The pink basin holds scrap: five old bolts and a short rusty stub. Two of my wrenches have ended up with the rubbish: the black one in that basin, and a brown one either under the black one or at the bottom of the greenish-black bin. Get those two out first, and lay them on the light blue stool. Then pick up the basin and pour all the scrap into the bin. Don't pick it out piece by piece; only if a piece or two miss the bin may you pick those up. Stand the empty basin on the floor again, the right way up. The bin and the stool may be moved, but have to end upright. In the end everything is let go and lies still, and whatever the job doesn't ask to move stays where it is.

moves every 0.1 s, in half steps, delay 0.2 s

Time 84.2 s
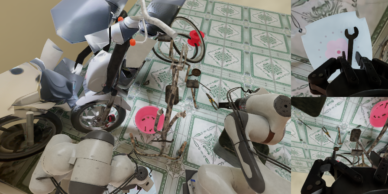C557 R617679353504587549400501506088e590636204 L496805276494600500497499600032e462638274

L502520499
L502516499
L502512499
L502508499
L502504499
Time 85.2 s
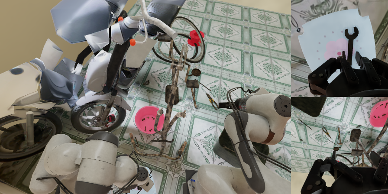C557 R617679353504587549400501506088e590636204 L496809275494600500497500600035e465641275

hold
hold
hold
hold
hold
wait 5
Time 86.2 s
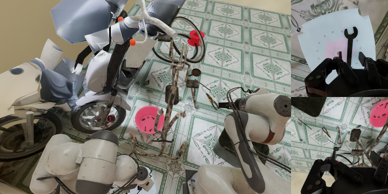C557 R617679353504587549400501506088e590636204 L496809276495600500497500600048e464640276

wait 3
L500472500
L500446500
L497404515498498501500
L491364530496498502500
L481356550493496504500
L472358564490494503500
L462380574490492503500
L456404581490492503500
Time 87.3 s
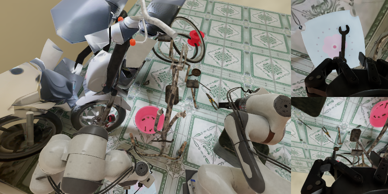C557 R617679353504587549400501506088e590636204 L498796281496600499495501600048e456631278

L456422581490492503500
L457436578490492503500
L459446578490492503500
L461452577489490501500
L461462577491488500500
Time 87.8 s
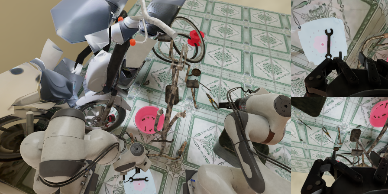C557 R617679353504587549400501506088e590636204 L493782297497600495490505599048e441619287

L459470578491486500500
L459478578493486499500
L458486576493486499500
L458494576496484500500
L458500576497484499500
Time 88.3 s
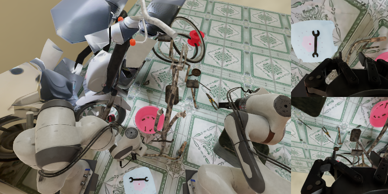C557 R617679353504587549400501506088e590636204 L486779314499600493483507598048e435617293

L460508575500482500500
L461518577503480501500
L465524572504482500500
L475524556504486500500
L482526548504488500500
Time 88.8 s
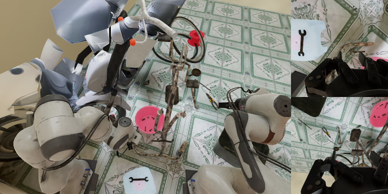C557 R617679353504587549400501506088e590636204 L478780330500600493472506596048e434617299

L487524540504488500500
L492522538504488500500
L497520533504490500500
L500518531503492501500
L503516528503492501500
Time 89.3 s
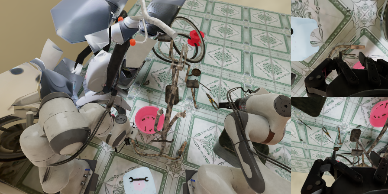C557 R617679353504587549400501506088e590636204 L472783338500600497465503594048e436619303

L504514525503494501500
L504514525502492499500
L503514523502492499500
L504512521502494499500
L508510516
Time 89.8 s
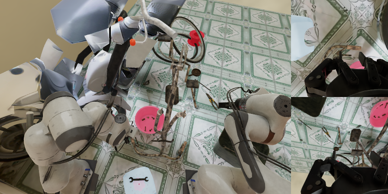C557 R617679353504587549400501506088e590636204 L470785342499600499462500592048e438621305

L512508510
L513506507
L513504507
L513504504
L513504504
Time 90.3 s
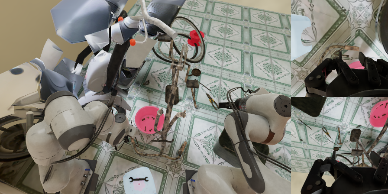C557 R617679353504587549400501506088e590636204 L469786343499600500460499592048e439622306

L511504503
L508504503
L503502501
hold
hold
hold
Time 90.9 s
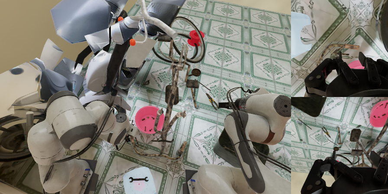C557 R617679353504587549400501506088e590635205 L471787344500600500460500592048e440622307

hold
R514512502495508503500
R530526500489514506500
R553544502482526509493
R571558502475534513493
R582566502473540514491
R586568505471542513500
R586570505472544512494
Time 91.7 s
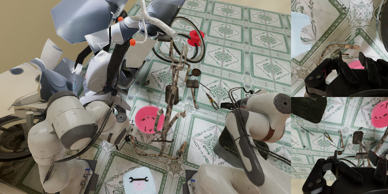C557 R622685353505590543401497517080e588631209 L471787344500600500460500592048e440622307

R586570505472544510500
R586570505475544508493
R586570505477546507500
R586570505479546507493
R583572504480546506500
